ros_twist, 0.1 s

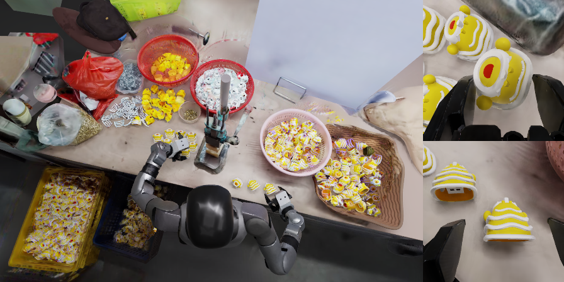R 112 -279 57, 75 29 -59, 42 -90 10, 65. L 301 115 57, 12 -52 -84, -96 -28 4, 43. Camera -37 6 1113, 35 -2 -94, -3 -100 1

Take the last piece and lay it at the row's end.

right_twist: {linear: {x: 0.009, y: 0.115, z: 0.105}, angular: {x: 0.06, y: -0.14, z: 0.25}}
right_gripper: {position: 0.066}
left_twist: {linear: {x: -0.048, y: -0.065, z: 0.041}, angular: {x: -0.47, y: 0.45, z: 0.31}}
left_gripper: {position: 0.000}
